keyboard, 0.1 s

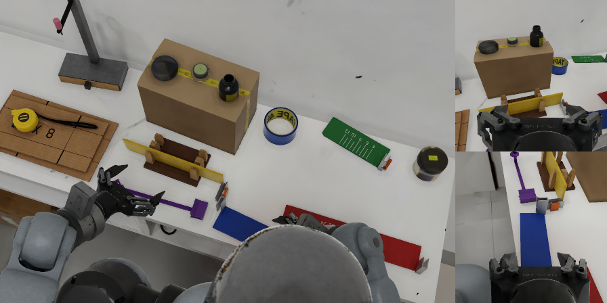R 90 1252 401, -52 78 35, 50 -5 86, 77. L -175 1088 476, 47 57 67, 81 2 -58, 102. Camera 1300, 0 90 44, 100 0 0

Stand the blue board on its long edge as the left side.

R> a3 f1 w2 k1 q1 x1
